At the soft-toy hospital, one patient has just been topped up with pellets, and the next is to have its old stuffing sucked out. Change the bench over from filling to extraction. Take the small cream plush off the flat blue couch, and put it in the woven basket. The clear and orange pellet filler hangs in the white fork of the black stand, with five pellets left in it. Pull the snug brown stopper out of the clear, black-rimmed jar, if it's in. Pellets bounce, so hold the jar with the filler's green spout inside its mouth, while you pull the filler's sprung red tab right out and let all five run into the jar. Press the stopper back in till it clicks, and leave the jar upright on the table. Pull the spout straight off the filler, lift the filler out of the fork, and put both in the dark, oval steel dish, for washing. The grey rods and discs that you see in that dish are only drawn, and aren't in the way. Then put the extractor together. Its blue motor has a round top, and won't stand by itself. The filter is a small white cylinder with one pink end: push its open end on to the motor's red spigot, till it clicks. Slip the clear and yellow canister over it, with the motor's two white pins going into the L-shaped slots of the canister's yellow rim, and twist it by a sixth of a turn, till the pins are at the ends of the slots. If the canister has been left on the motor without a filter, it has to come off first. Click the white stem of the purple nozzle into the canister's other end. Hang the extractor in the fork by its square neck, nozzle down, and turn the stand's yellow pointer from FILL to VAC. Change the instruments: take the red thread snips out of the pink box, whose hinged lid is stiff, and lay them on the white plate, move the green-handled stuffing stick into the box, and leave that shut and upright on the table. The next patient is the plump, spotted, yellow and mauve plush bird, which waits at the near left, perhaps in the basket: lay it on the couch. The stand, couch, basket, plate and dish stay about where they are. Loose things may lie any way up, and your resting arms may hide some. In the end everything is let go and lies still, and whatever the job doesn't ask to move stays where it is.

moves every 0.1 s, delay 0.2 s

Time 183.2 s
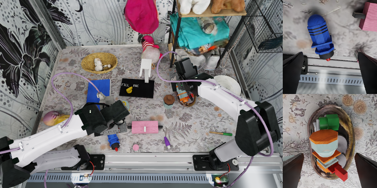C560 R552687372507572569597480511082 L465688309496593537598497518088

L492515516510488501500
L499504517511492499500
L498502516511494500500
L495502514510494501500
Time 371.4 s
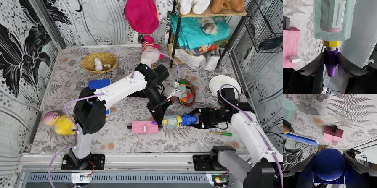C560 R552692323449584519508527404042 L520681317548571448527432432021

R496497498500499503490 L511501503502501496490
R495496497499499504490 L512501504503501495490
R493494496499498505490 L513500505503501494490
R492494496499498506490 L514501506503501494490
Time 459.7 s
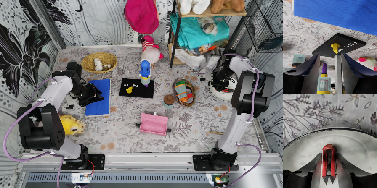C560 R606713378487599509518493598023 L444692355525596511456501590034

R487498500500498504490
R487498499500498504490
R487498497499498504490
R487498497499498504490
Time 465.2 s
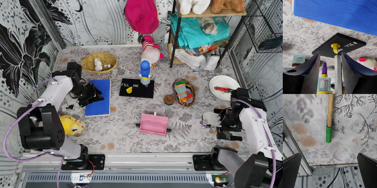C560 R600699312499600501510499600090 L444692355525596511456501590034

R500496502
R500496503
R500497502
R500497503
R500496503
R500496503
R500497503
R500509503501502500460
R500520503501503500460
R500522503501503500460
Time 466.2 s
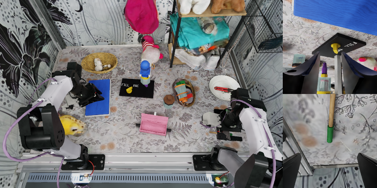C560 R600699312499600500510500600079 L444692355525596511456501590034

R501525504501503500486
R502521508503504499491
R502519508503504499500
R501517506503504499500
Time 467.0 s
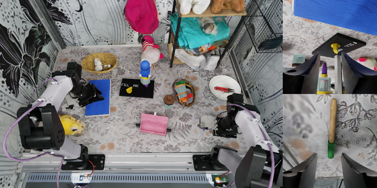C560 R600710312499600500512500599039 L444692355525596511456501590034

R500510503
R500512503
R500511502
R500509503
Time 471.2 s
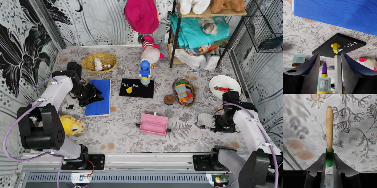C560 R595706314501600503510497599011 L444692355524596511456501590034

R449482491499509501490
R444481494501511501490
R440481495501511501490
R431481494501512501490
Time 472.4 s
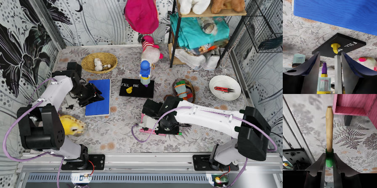C560 R532696308503600500511500599011 L444692355524596511456501590034

R471507534500503501490
R484512527
R488516519502500504490
R489509511502498505490
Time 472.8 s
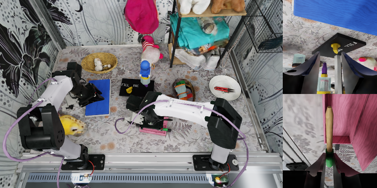C560 R519700315505600498516501599011 L444692355524596511456501590034

R491504507502498504490
R494500505501498503490
R495499503
R496498503
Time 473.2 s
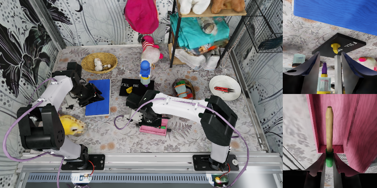C560 R517703318503600499518500598011 L444692355524596511456501590034

R497498502
R498498502
R498498502
R498498502
R498498502
R498498502
R498498502
R498498502
R498498502
R498498501
R498498501
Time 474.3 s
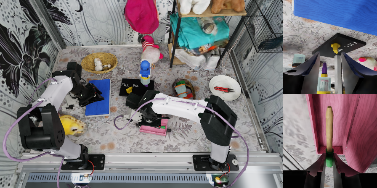C560 R517703319503600500516500599011 L444692355524596511456501590034

R498504501
R497509500
R498514500
R499518498
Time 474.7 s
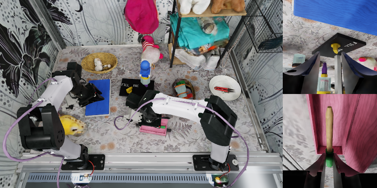C560 R517704319502600500516500599011 L444692355524596511456501590034

R499515498
R498513499
R498511500
R499511499
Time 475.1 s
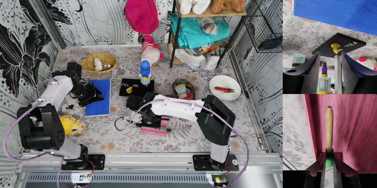C560 R517708319503600500516500599011 L444692355524596511456501590034

R500511499
R500511499
R499511499
R499509498
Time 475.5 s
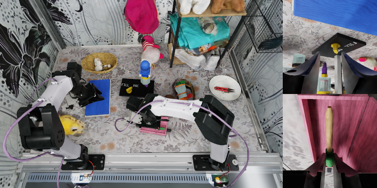C560 R517711319502600500516500599011 L444692355524596511456501590034

R500507498
R500504498
R501503499
R501502498
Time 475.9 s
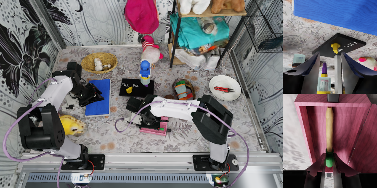C560 R516712319502600500516500599011 L444692355524596511456501590034

R501502498
R501502497
R501502498
R501502498
R501502498
R501502498
R501502498
R502502498
R501502498
R501501499
R501501499
R501501499
R501501499
hold
R501501499
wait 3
R501501499500501499514
R501501499500501499512
R501501499500500499511
hold
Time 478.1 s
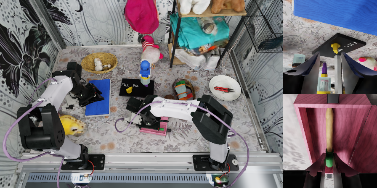C560 R516713319502600500516500599017 L444692355524596511456501590034

R498497501
R498497501
R498497501
R498497501
R498497501
R497497501
R497482499
R497466497
R497451495
R494437494502501503500
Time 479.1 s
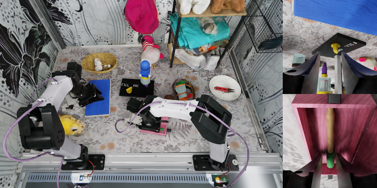C560 R517714318504600499517500599022 L444692355524596511456501590034

R495426495503507505500
R500421494503513505500
R504429496503526504500 L516500488500508500509
R507440497503537503500 L533499477500516500509
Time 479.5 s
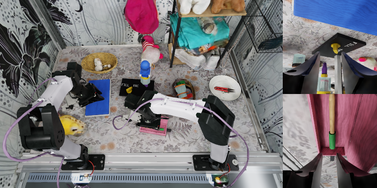C560 R516699318503600500522500598022 L444692355524596511456501590034

R508457498502546503506 L552498463500525500518
R507468500503551503506 L564497451500531500512
R505473502504554504521 L566498446499532500514
R501474503506555505517 L564499446498532500507
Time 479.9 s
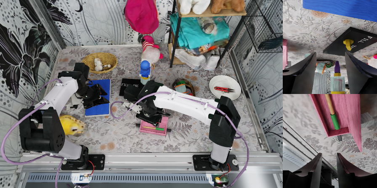C560 R516689317503600500555499584028 L457691349526596508475498597053

R499474505507555506518 L558501450498530501505
R499475506508556506507 L553501453498528501500
R499477507508555505500 L543506462498522501500
R501479507508555504500 L535510471499517501500
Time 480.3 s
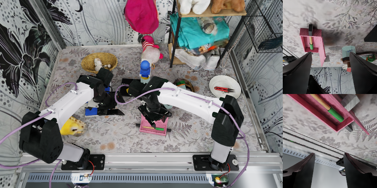C560 R516686317502600501589498546050 L478690333526596499509499600059

R502482513507551503500 L522519485499509501500
R503484519506548503500 L514527495500504500500
R503486532506537502500 L507524501
R502486543506527501500 L503519500
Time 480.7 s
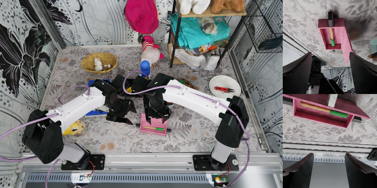C560 R514684319501600505600499499050 L487693326526596494525499597059

R499492540506516501500 L503510500
R498501534505509500500 L502506500
R500502519504504500500 L501507498
R499497513505501500500 L500507497
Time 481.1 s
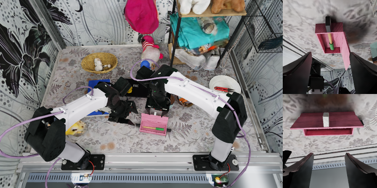C560 R515684329502600506597499476050 L488696327526596495525498597059

R499493510505501501500 L500507497
R500493509505501501500 L499507497
R500493509505501501500 L499507497
R501493509504500500500 L499507496
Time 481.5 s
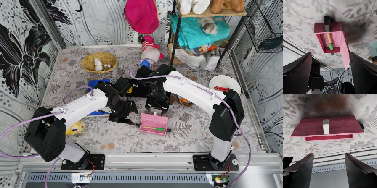C560 R515685330502600506597499476050 L488696327526596495525498597059

R501493508504500500500 L499507496
R501493508504500500500 L499507497
R501492509504500500500 L499507497
R501493509504500500500 L499507496
R501493509504500500500 L499507497
R500492509505500501500 L499507497
R500492509505500501500 L499507496
R500492509505500501500 L499507497
R502500510504500501489 L502520495498500501476
R502507510503500501489 L504530494498500501476
R503509510503500500491 L505532494498500501483
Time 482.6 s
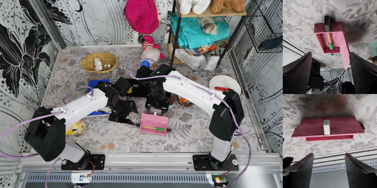C560 R514685330502600506597499475049 L488696327527596495525498597057

R504514508 L505531495
R502515507502499500500 L507525499
R502514507 L506522499
R502509507 L504521498
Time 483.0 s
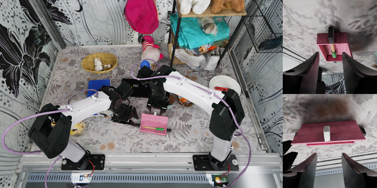C560 R515689332502600506597500474039 L489704325525596493525500597036

R501503507 L503519498
R501501505 L502518498
R502501504 L501515498
R502501503 L501515497
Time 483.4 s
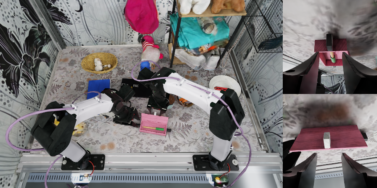C560 R515691332501600507596501473039 L490708325526596494525499597036

R503501503 L501515497
R503501502 L501516496
R503501502 L500517495
R503501502 L499514495
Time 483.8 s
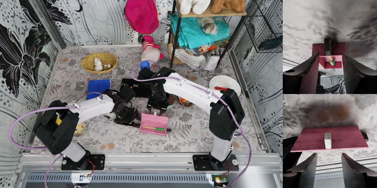C560 R515692333501600507596501474039 L491710326527596495525498597036

R503500502 L498512495
R503500502 L498509495
R503501502 L498508496
R503501502 L498508495
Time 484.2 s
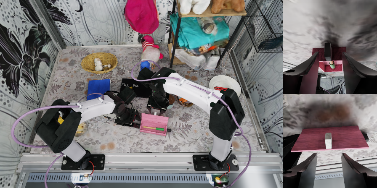C560 R515692333501600507597501474039 L491712326527596495525498597036

R503500502 L498508495
R503500502 L498508495
R503500502 L498508495
R503500502 L498508495
R503500502 L498507496
R503500502 L499504497
R503500502
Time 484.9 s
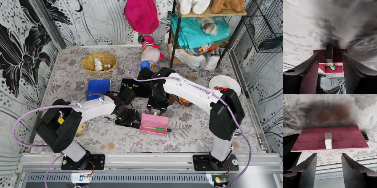C560 R515692333501600507597501474039 L491713325526596494525499597036

R502500502
hold
hold
hold
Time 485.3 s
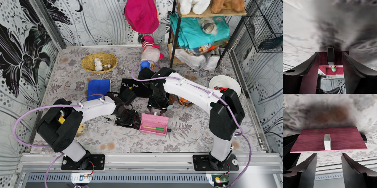C560 R515692333501600508597501475039 L491714324526596494525500597036

hold
L500500500499500500464
L500500500499500500464
L500500500500500500477
L499500500500500501492
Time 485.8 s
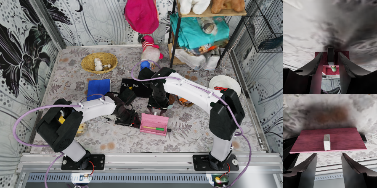C560 R515692333502600508597500475039 L491714325526596494524500597016

L499500500500500501492
L499500500499500501492
hold
hold
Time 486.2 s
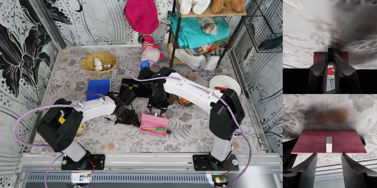C560 R515692333502600508597500475039 L491714325526596494524500597009

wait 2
R499506500500500500495
R499511501500500500495
R499512501
R499513500
R499511501
R499510501
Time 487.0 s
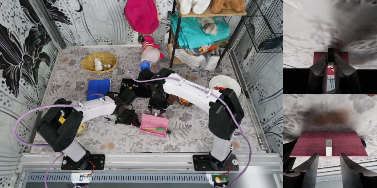C560 R515694333502600507597500475035 L491714325525597494524500597009

R499510501
R499511502
R500511501
R500509501
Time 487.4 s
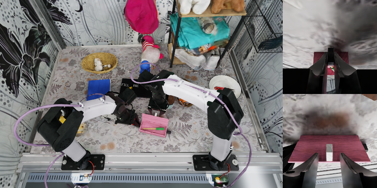C560 R515697333502600508597500475035 L491714325525597493524500597009

R500505501
R499503501
R500502501
hold
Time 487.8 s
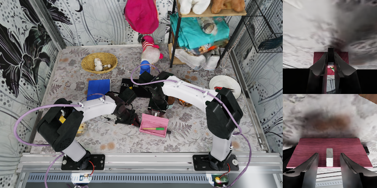C560 R515699334502600508597500475035 L491714325525597493524500597009

hold
hold
hold
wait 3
R500500500499500500466
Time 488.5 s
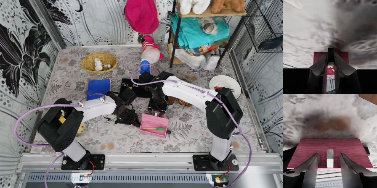C560 R515699334502600508597500475035 L491714325525597493524500597009

R500500500499500500466
R500500500500500500479
R499499500500500501492
R499499500500500501491
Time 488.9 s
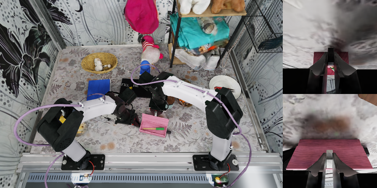C560 R515699334502600508597500475010 L491714325525597493524501597009

R499499500500500501491
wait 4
R499500500500500501508
hold
R499500500
R499500500
R500499500
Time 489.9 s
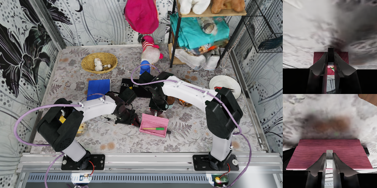C560 R515699334502600507597500475010 L491714325525597493524501597009

hold
R500500499
R498496493506500499500
R496493487511500497500
R495492481517500496500
R494492477520501494500
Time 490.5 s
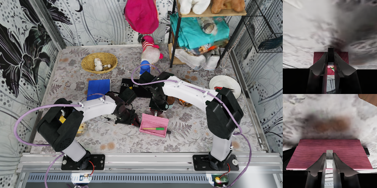C560 R515699334501599510597502475010 L491714325525597493524501597009

R493494473520502495500
R492497470518502495500
R492502468516502496500
R491506466515502497500
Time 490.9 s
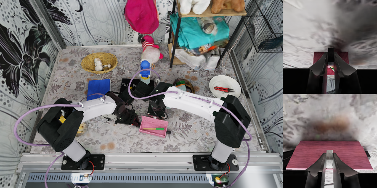C560 R515698331507595532597501476010 L491714324525597493525501597009

R491511468515502497500
R493513473514502497500
R495510481511503498500
R496512483507502499500
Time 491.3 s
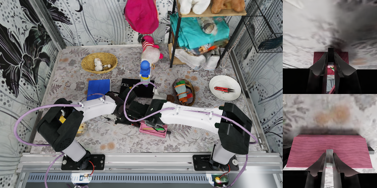C560 R513699323513585552597500476010 L491714324525597493525501597009

R496514484505502499500
R496516483504501499500
R496516484
R496518485499501499500
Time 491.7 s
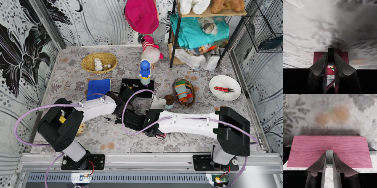C560 R512700322514578561597501476010 L491714324525597493525501597009

R496520486498502499500
R496522485498502499500
R496522486499502499500
R497516490
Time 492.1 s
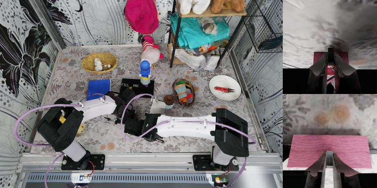C560 R512702320515576563597501476010 L491714324525597493525501597009

R498510492
R498506493
R498506494
R498506494
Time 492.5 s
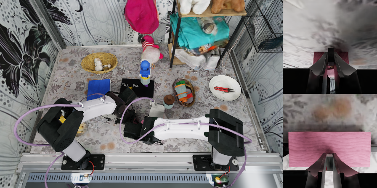C560 R512705319516576563597500475010 L491714324525597493524501597009

R498506494
R498506494
R498506494
R498505494
R499504495
R499501496
R499501496
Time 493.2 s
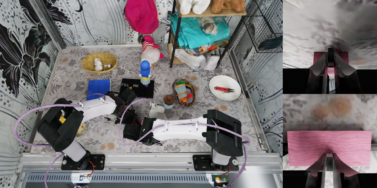C560 R512706318517575563597500474010 L491714324525597493525501597009

R499501496
R499501496
R499501496
R499501496
R499501496
R499501496
R499501496
R498501497
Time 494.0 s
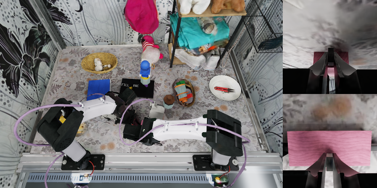C560 R511706318517575564597500474010 L491714324525597493525501597009

R499501499500500501525 L500500500500500500526
R499501500500500501525 L500500500500500500526
R500501500500499500519 L501500500500500500523
R508501499498499496500
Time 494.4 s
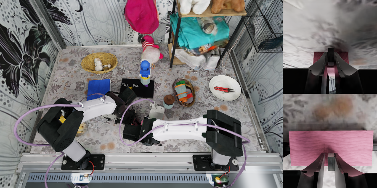C560 R509706319514574565596506473033 L491714324525597493525501597032

R508502498498499496500
R508502498498499496500
R506491489497499496500 L499484501
R504481480497499496500 L496469502
R509469475497499495500 L489456502500500501500
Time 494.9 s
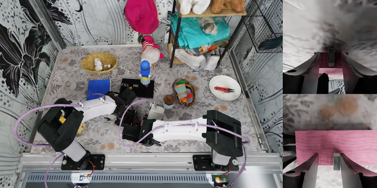C560 R509706319514574565596506473034 L490714324524597493525501597034

R513457479499499496500 L485444506502501501500
R525452496502501497500 L462450506500501510513
R536449508503501499500 L440463501496502521513
R539451514504501500500 L420476495492503530530
